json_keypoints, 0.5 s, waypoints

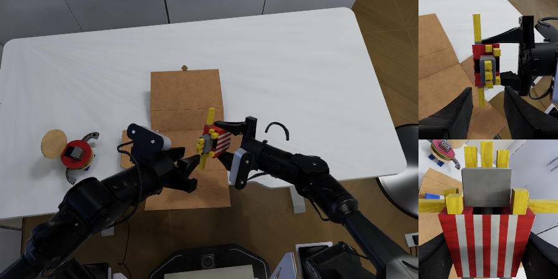R 283 -52 194, 55 78 -31, 71 -23 67, 60. L 222 16 260, 49 -60 -63, -56 -77 30, 33. Camera 31 -22 854, 36 -2 -93, -7 -100 -1
{"right": {"points": [217.3, -145.4, 232.1, 254.7, -43.2, 167.6, 311.2, -61.4, 221.2]}, "left": {"points": [163.7, 87.7, 335.8, 207.5, -4.8, 267.9, 237.2, 35.9, 252.1]}}

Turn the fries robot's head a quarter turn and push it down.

{"right": {"points": [218.8, -145.8, 234.3, 271.5, -48.8, 183.3, 298.7, -57.0, 211.3]}, "left": {"points": [173.0, 80.4, 345.0, 215.4, -11.6, 275.2, 245.5, 30.3, 259.2]}}
